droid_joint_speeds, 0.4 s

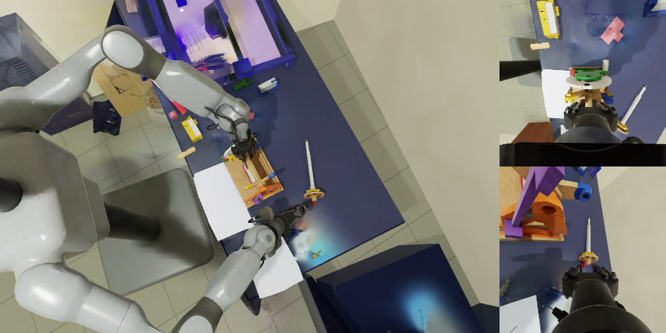R joints 9 44 -72 72 16 -15 -9, 722 -219 81, 71 23 -67, 70 -6 72, 32. L joints -40 -77 105 -67 109 -26 -40, 576 7 132, 3 -25 -97, 99 11 1, 21. Camera 461 -308 1344, 9 23 -97, 93 -36 0

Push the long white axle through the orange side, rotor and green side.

[-0.03, 0.10, 0.03, -0.16, 0.06, 0.00, 0.00, 0.63, 0.00, 0.00, 0.00, 0.00, 0.00, 0.00, 0.00, 1.00]
